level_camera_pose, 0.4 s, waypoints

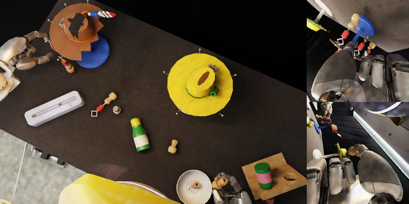R 174 782 -63, -78 -35 53, -28 -56 -78, 26, tips -43 -77 194, -40 -112 198, -22 -78 100, -2 -81 93, 16 -87 81. L -352 840 373, 73 65 24, -31 0 95, 40, tips -46 72 192, -45 125 198, -20 79 100, 0 81 94, 18 85 83. Camera 955, 0 98 22, 100 0 0
R544695234422465553472444422026t500500500i500500500m500500500r500500500l500500500 L412710343573565524469500595040t500500500i500500500m500500500r500500500l500500500

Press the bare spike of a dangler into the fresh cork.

R543696234423465553471444422000 L414710343572565524469499595039
